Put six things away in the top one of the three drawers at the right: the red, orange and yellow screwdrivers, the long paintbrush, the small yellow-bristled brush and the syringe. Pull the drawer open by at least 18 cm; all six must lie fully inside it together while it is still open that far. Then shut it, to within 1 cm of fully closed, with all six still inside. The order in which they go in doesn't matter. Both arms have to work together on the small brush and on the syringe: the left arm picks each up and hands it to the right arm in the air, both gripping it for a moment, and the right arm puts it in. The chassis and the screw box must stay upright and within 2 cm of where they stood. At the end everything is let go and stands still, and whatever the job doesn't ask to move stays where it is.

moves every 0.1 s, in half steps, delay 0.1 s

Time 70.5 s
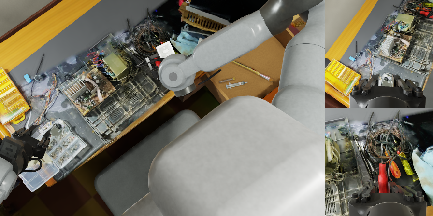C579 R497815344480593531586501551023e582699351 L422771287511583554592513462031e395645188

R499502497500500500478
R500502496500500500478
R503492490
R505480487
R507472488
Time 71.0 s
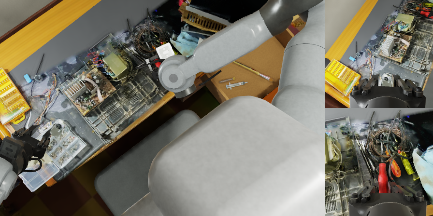C579 R498814342481593530586501552023e582698351 L422771287511583554592513462031e395645188

R507470492
R504470493
R504468493
R504468493
R504468493
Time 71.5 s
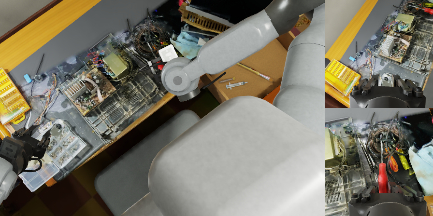C579 R499808339481593530586501552023e584696351 L422771287511583554592513462031e395645188

R502478497
R499488502
R500494504
R499496506
R500496504
R500496504
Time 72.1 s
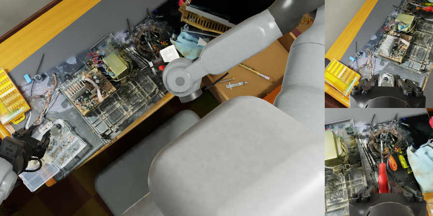C579 R500805338480593531586501551023e585695351 L422771287511583554592513462031e395645188

hold
hold
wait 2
R500502500499498502490e508500498
R501506503499496506490e524502491
R506512506500492512490e548504482
